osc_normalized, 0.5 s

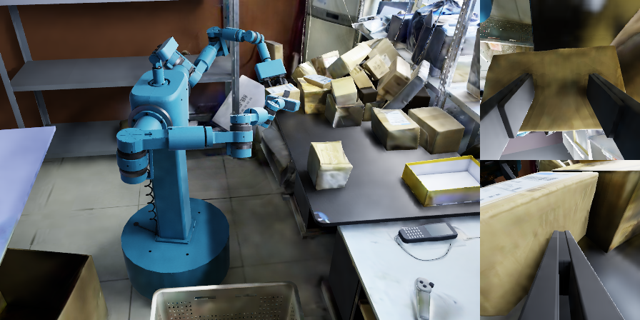R 534 287 79, 23 90 -37, 96 -28 -7, 0. L 479 407 80, 38 -67 -63, 90 43 8, 49. Camera 501 -1558 992, -9 82 -56, 99 11 0

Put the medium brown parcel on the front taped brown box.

[0.195, -0.508, 0.235, 0.032, 0.013, -0.065, 1.00, 0.197, -0.511, 0.240, -0.062, -0.029, -0.028, -0.35]
